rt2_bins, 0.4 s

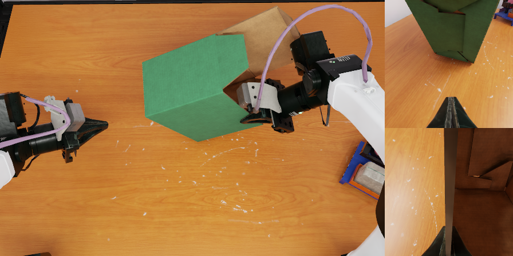R 323 -105 129, -3 73 -68, 99 10 6, 3. L 307 197 134, 38 -86 -34, -92 -40 1, 0. Camera -7 -6 850, 40 2 -92, 0 -100 -2

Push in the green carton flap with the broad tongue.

0 129 107 145 73 118 145 255 128 128 128 128 128 128 255
